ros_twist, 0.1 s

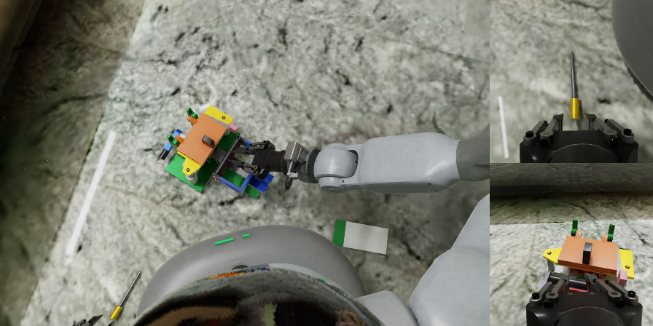R 397 -30 195, 40 70 -60, 87 -49 0, 23. L 66 375 55, 32 -26 -91, -66 -75 -1, 31. Camera 115 -5 1261, 24 -5 -97, -20 -98 0

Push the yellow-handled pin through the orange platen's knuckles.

right_twist: {linear: {x: 0.000, y: 0.000, z: 0.000}, angular: {x: 0.00, y: 0.00, z: 0.00}}
right_gripper: {position: 0.023}
left_twist: {linear: {x: 0.014, y: -0.030, z: -0.089}, angular: {x: -0.06, y: 0.00, z: 0.00}}
left_gripper: {position: 0.031}
